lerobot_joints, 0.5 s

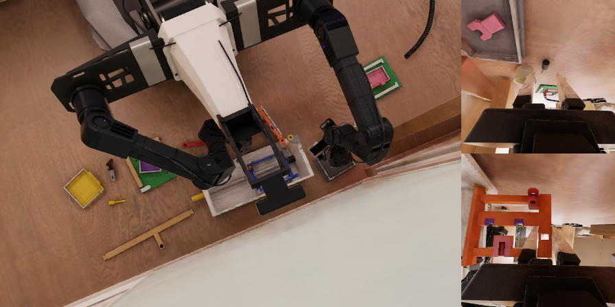R joints 50 151 -65 -67 9 102, 56 123 105, -9 80 -59, -99 -16 -6, 24. L joints -6 116 -54 -25 27 65, 221 352 57, -13 38 -92, -97 -25 3, 36. Camera 328 -115 1494, -13 6 -99, 42 91 0
{"right_j1.pos": 50.4, "right_j2.pos": 151.0, "right_j3.pos": -64.8, "right_j4.pos": -66.8, "right_j5.pos": 9.0, "right_j6.pos": 102.0, "right_grip.pos": 24, "left_j1.pos": -5.5, "left_j2.pos": 115.5, "left_j3.pos": -53.5, "left_j4.pos": -25.1, "left_j5.pos": 26.6, "left_j6.pos": 65.5, "left_grip.pos": 36}

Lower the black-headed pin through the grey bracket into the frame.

{"right_j1.pos": 50.5, "right_j2.pos": 151.5, "right_j3.pos": -64.6, "right_j4.pos": -67.8, "right_j5.pos": 8.8, "right_j6.pos": 101.5, "right_grip.pos": 10, "left_j1.pos": -5.5, "left_j2.pos": 115.5, "left_j3.pos": -53.5, "left_j4.pos": -25.1, "left_j5.pos": 26.6, "left_j6.pos": 65.5, "left_grip.pos": 35}
